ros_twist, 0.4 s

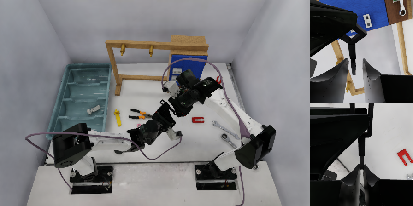R 223 -115 219, 17 40 -90, 79 -60 -12, 6. L 262 -57 227, 79 -59 -14, 3 27 -96, 26. Camera -167 10 942, 53 -2 -85, -2 -100 1

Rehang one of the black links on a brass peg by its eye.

right_twist: {linear: {x: 0.000, y: 0.000, z: 0.000}, angular: {x: 0.00, y: 0.00, z: 0.00}}
right_gripper: {position: 0.000}
left_twist: {linear: {x: 0.000, y: 0.000, z: 0.000}, angular: {x: 0.00, y: 0.00, z: 0.00}}
left_gripper: {position: 0.026}
